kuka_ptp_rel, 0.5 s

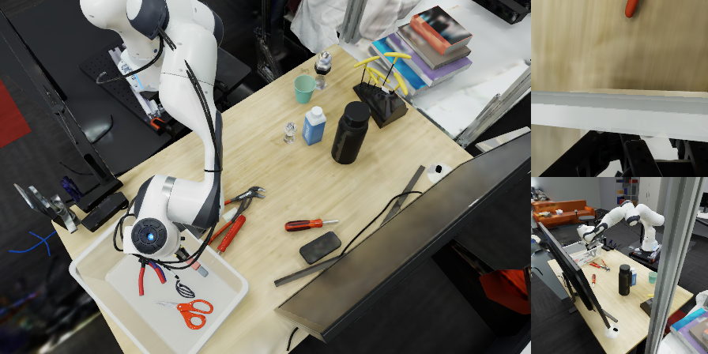R joints 3 61 -49 -88 42 111 33, 495 -370 35, -26 11 -96, 96 -1 -26, 32. Camera 900 -415 1029, -31 34 -89, 75 67 0

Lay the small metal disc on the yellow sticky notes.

PTP_REL {A1 0.15, A2 -0.04, A3 -0.16, A4 -0.23, A5 0.23, A6 0.13, A7 0.29}
GRIP(44.8)
